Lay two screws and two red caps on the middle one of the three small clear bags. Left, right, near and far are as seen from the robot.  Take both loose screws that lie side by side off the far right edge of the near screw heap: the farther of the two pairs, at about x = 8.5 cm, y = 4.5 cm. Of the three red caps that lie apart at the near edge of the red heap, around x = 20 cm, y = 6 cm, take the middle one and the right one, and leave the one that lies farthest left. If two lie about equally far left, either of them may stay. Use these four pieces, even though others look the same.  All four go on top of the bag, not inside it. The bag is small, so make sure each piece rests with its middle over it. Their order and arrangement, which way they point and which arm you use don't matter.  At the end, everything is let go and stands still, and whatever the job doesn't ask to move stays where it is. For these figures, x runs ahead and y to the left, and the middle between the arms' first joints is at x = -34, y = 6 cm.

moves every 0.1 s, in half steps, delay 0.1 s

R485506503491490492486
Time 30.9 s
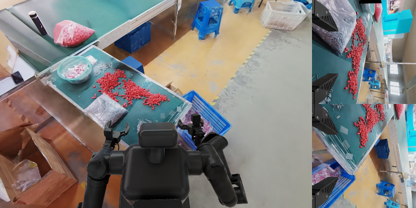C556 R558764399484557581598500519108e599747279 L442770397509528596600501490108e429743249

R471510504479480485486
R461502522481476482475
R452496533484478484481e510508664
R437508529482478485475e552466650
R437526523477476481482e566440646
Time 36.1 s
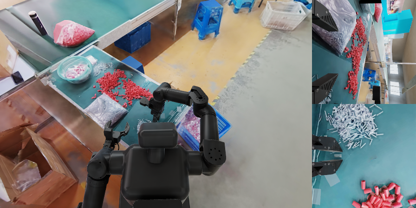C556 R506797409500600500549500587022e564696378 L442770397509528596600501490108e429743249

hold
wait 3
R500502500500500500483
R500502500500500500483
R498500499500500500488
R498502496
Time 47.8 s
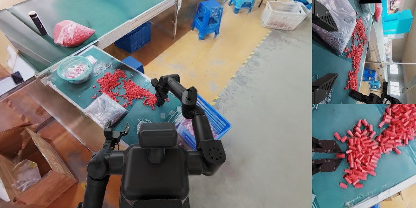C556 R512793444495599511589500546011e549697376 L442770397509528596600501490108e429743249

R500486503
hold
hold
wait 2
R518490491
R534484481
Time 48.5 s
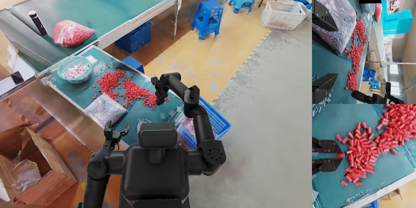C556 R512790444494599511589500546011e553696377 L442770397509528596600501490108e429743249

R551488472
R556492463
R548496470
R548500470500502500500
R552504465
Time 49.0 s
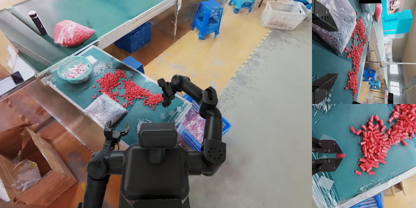C556 R525787437495599511589500546011e575697376 L442770397509528596600501490108e429743249

R558508465
R532504480
R523508485
R523514485
R530518483
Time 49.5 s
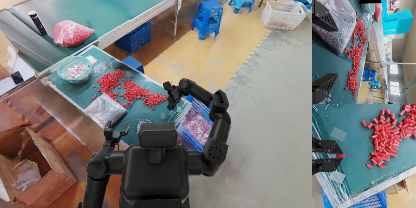C556 R535788431495599511589499545011e588699373 L442770397509528596600501490108e429743249

R520514485
R516510490
R508506494
R504508495499502502500
R503512497
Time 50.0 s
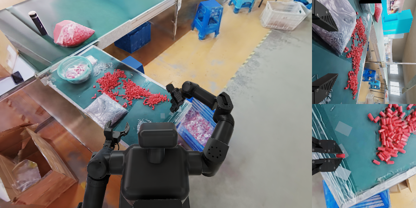C556 R539791428495599511589499545011e593701370 L442770397509528596600501490108e429743249

R504514498
R504514498
R505516497
R503510497
R500506497
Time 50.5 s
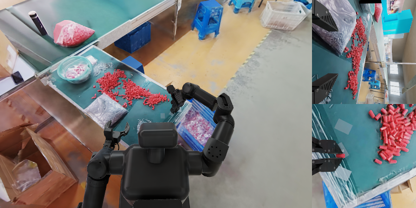C556 R540794428495599511590500545011e593702370 L442770397509528596600501490108e429743249

hold
hold
hold
R498502499500500500514
R500500500500500500508
R501500498500500500505
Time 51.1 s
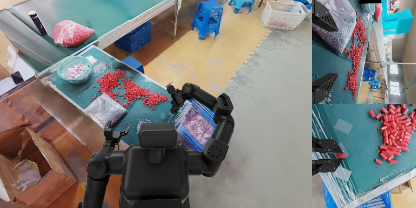C556 R540794428494599511590500544016e593702370 L442770397509528596600501490108e429743249

hold
hold
hold
R500492500
R500484500
R492474504498516499509
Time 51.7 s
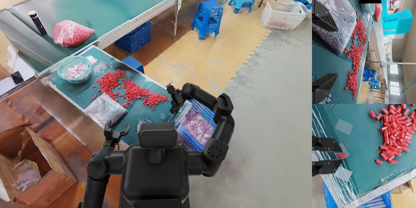C556 R540794427494599511590500544019e593702370 L442770397509528596600501490108e429743249

R485468506497532500509
R460476511497536500507
R443484512496536499500
R427492510494532501500
R427500510496530502500
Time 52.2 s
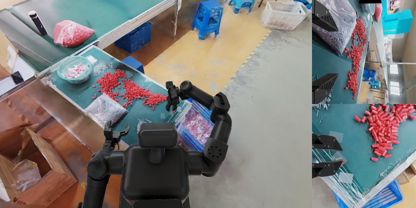C556 R532788429498600509599501517027e588703372 L442770397509528596600501490108e429743249

R445502507497522500500e457520508
R442502507497522500500e452520507
R431502511496528502500
R441502506496520502500
R448502506497522500500
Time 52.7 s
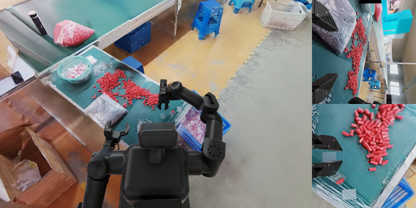C556 R516788432499600506600501494027e576706374 L442770397509528596600501490108e429743249

R450502510497526500500
R442502504496522502500
R469502503497512500500
R476502504497512500500e473490504
R475502505497518500500e472490503
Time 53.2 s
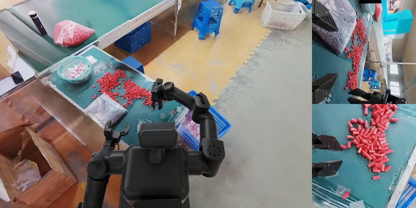C556 R506789433500600503597501476027e565708375 L442770397509528596600501490108e429743249

R474498507500516500500
R478500505500512500500
R483500504498510499500
R482502500497514500500
R483502502497518500500
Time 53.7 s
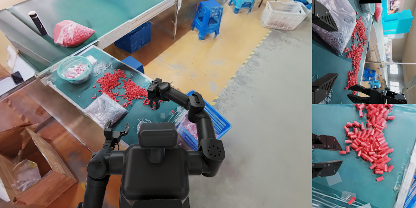C556 R501790434500600502593500463027e559707375 L442770397509528596600501490108e429743249

R484502500497518500500
R483502502499518502500
R487502500499510502500
R494500498
hold
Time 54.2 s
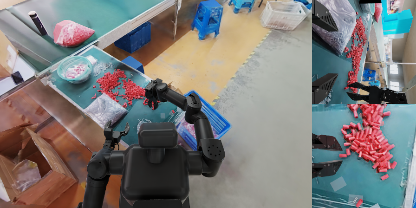C556 R499790435500600500588500452027e555708375 L442770397509528596600501490108e429743249

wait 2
R498506499
R497512500500498500500
R497520500
R500526500
R500524500
R500518500
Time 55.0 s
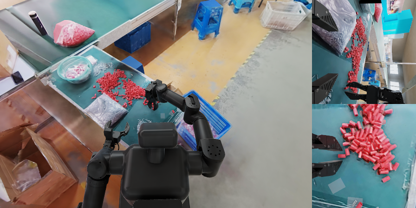C556 R498794435500600500588500452027e553709374 L442770397509528596600501490108e429743249

R497512500
R498508499
R498504499501500498480
R500502500501500498480
R500502500500498500485
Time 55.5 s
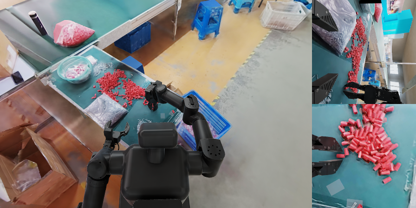C556 R498796435500600500588500452017e552710374 L442770397509528596600501490108e429743249

hold
hold
hold
R499494502500500500504
R499488502
R499470502
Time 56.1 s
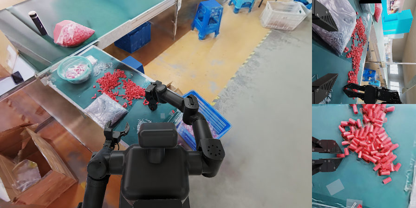C556 R498796434500600500588500453012e552710374 L442770397509528596600501490108e429743249

R499454502
R501466506
R502486504
hold
hold
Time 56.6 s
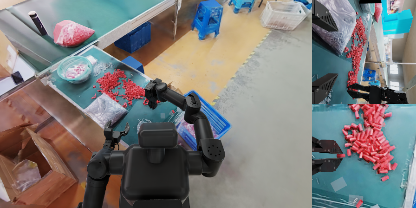C556 R498790434500600500588500453012e554708375 L442770397509528596600501490108e429743249

hold
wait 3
R510494498500486500500
R521490494500470500500
R536488494500466500500
R545490490501466498500
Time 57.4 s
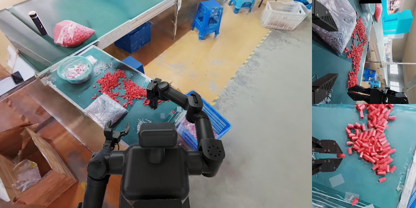C556 R501789433500600499594500466012e558707375 L442770397509528596600501490108e429743249

R556494486503464500500
R561496483502462501500
R568498484500466500500
R568498484500466500500
R568504481501464498500
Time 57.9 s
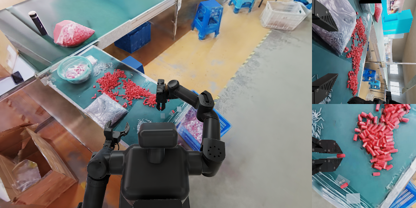C556 R515787429500600500600500498012e572704376 L442770397509528596600501490108e429743249

R565506481501466498500
R539506488500480500500
R532508493500482500500
R532512490500476500500
R536512491498478499500
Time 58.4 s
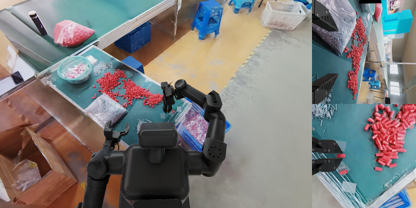C556 R527789425500600500598500522011e581702374 L442770397509528596600501490108e429743249

R518506494500488500500
R513508497500488500500
R511512496500482500500
R513512497500484500500
R505508497500486500500
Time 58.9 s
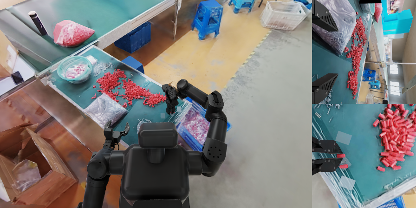C556 R533792424500600500593500537011e583702374 L442770397509528596600501490108e429743249

R505506497500490500500
R503508497500494500500
R501512498500494500500
R503516497
R500510497
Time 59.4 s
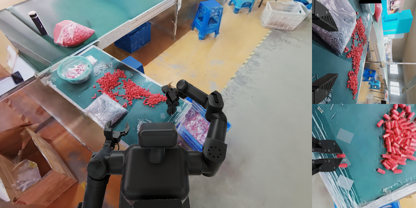C556 R534794424501600501590499543011e583702374 L442770397509528596600501490108e429743249

R497504497
R497502497
R497502497
R497502497
R497502497
R497502497
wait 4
R500500500500498500514
R500500500500498500508
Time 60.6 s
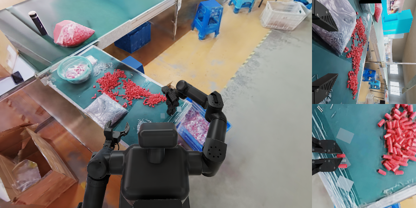C556 R534795423500600500590499544012e582703374 L442770397509528596600501490108e429743249

R500500500500500500505
hold
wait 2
R502492501
R502484501
R503468503500500500508
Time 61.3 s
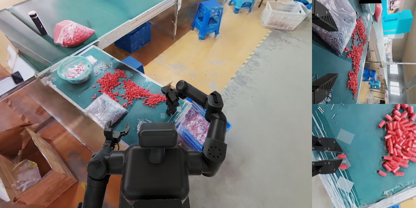C556 R533794423500600500590500544019e583702374 L442770397509528596600501490108e429743249

R506458499500500500508
R511446493501500498522
R516438484501500498518
R517438483503500500525
R517444483503500500517
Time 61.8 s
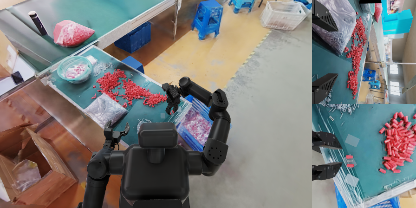C556 R534782420500600500590500544041e587697373 L442770397509528596600501490108e429743249

R512456489501500498511
R509466495
R507482501
R506494502
R504498501
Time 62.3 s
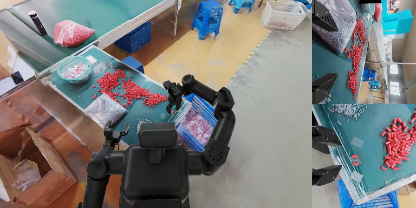C556 R536774417500600500590500544054e592693372 L442770397509528596600501490108e429743249

R504498501
R504498501
R506500502
R506500502
R503500503
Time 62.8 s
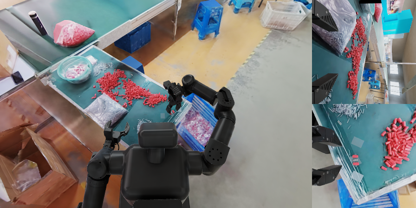C556 R536774417500600500590500544054e592693372 L442770397509528596600501490108e429743249

R503500503
R504500501
R504500501
hold
R503500503
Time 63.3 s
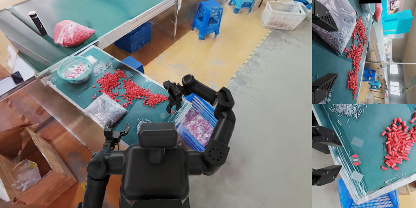C556 R536774417500600500590500544054e592693372 L442770397509528596600501490108e429743249

R503500503
R504500501
hold
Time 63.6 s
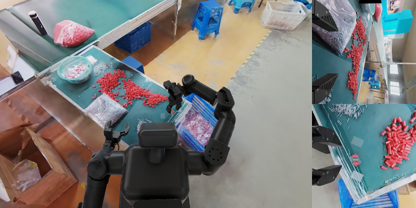C556 R536774417500600500590500544054e592693372 L442770397509528596600501490108e429743249

hold
hold
hold
hold
hold
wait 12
done
